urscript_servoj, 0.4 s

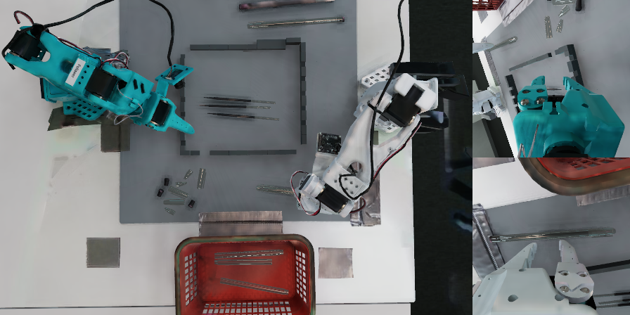R joints -55 -3 22 69 -63, -159 -121 43, -3 2 -100, 13 99 2, 23. L joints 31 -89 82 55 7, -66 81 61, -27 -58 -77, 23 74 -63, 23. Camera -117 -19 865, 1 2 -100, 5 -100 -2
servoj([-0.9576, -0.0525, 0.3876, 1.2042, -1.1031]) # right
rq_move(204) # right
servoj([0.5440, -1.5475, 1.4377, 0.9681, 0.1202]) # left
rq_move(203) # left

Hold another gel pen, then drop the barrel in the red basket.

servoj([-0.9470, 0.0088, 0.3468, 1.2110, -1.9550]) # right
rq_move(203) # right
